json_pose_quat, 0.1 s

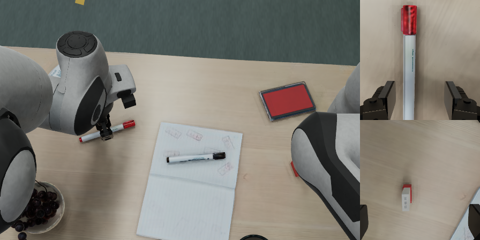R 360 -254 245, 0 0 -100, -37 93 0, 85. L 448 218 68, -2 1 -100, -88 -48 1, 43. Camera 21 -21 1037, 43 6 -90, 13 -99 0
{"right": {"position": [0.360, -0.254, 0.245], "rotation": [0.002, -0.188, 0.982, 0.002], "gripper": 0.085}, "left": {"position": [0.448, 0.218, 0.068], "rotation": [0.001, -0.859, 0.512, 0.010], "gripper": 0.043}}

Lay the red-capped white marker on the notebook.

{"left": {"position": [0.461, 0.220, 0.059], "rotation": [0.001, -0.855, 0.518, 0.003]}}
